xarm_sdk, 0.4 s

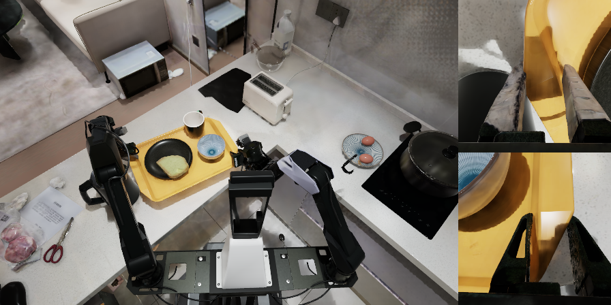R 438 17 99, 72 47 -52, 45 -88 -17, 29. L 415 449 103, 13 -22 -97, 11 -97 23, 31. Camera -181 44 1049, 55 0 -84, -1 -100 -1
right.set_servo_cartesian([437.7, 17.3, 99.5, -162.1, -57.2, 12.3])
right.set_gripper_position(240)
left.set_servo_cartesian([415.5, 449.4, 102.8, 166.6, -6.1, 7.8])
left.set_gripper_position(264)

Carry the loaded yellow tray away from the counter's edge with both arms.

right.set_servo_cartesian([488.5, 37.8, 125.3, -160.6, -61.2, 13.0])
right.set_gripper_position(0)
left.set_servo_cartesian([442.0, 469.8, 117.7, 167.0, -13.4, 9.1])
left.set_gripper_position(0)
